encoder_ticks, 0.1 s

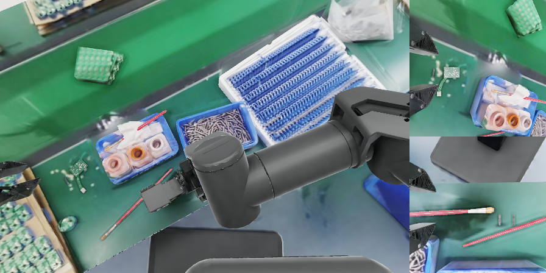R joints -76 -8 101 -121 -26 80 41, 252 83 93, -3 7 -100, 85 53 1, 47. L joints 52 36 53 -129 3 40 -71, 230 478 157, 39 -31 -87, -61 -79 0, 46. Camera 161 56 854, 27 2 -96, 8 -100 0
1183,1953,3203,675,1752,2960,2511,47,2635,2456,2653,584,2084,2499,1239,46

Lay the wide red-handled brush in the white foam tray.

1164,1970,3218,698,1739,2936,2510,46,2635,2456,2653,584,2084,2499,1239,46
